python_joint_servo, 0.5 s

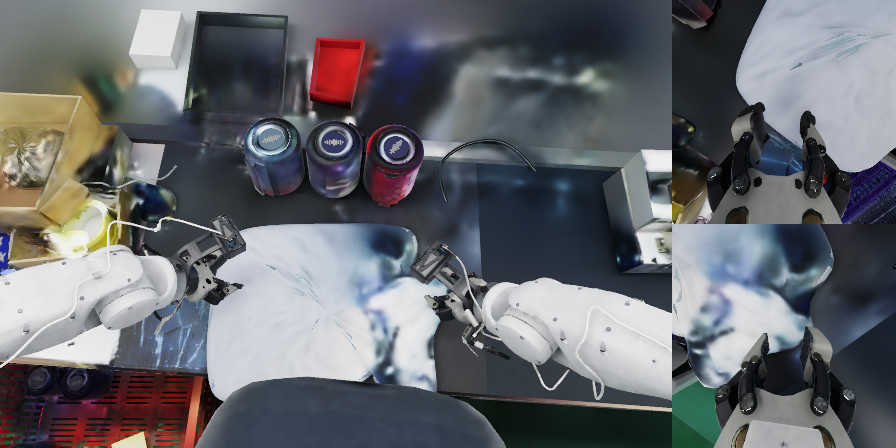R joints -124 58 98 -123 20 0 2, 382 -181 75, 34 40 -85, 77 -64 0, 45. L joints 135 32 -114 -120 0 -1 -19, 382 214 77, 32 -40 -86, -78 -63 0, 45. Camera 181 -4 912, 36 3 -93, 7 -100 0
right.servo_j([-2.157, 1.010, 1.704, -2.146, 0.356, 0.007, 0.030])
right.gripper.move(0.045)
left.servo_j([2.364, 0.560, -1.982, -2.089, 0.000, -0.025, -0.334])
left.gripper.move(0.045)

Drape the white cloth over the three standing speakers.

right.servo_j([-2.154, 1.013, 1.703, -2.172, 0.362, 0.027, 0.041])
right.gripper.move(0.044)
left.servo_j([2.359, 0.548, -1.964, -2.117, 0.020, 0.000, -0.335])
left.gripper.move(0.044)
